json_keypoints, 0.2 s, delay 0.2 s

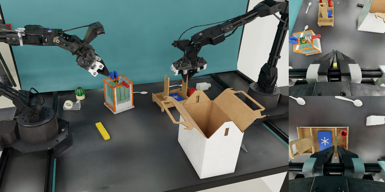R 148 -158 128, 33 2 -94, 15 -99 3, 5. L 22 204 253, 11 -70 -71, -99 -15 0, 0. Camera -811 277 627, 84 -21 -49, -24 -97 0
{"right": {"points": [108.3, -160.8, 241.1, 146.0, -145.9, 127.5, 149.7, -170.4, 128.2]}, "left": {"points": [8.8, 288.1, 337.4, 11.8, 202.6, 252.6, 31.6, 205.7, 252.6]}}

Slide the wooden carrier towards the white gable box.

{"right": {"points": [94.0, -140.3, 245.1, 126.8, -116.7, 131.7, 134.9, -135.0, 132.0]}, "left": {"points": [8.8, 287.9, 337.7, 11.7, 202.5, 252.9, 31.4, 205.5, 252.8]}}
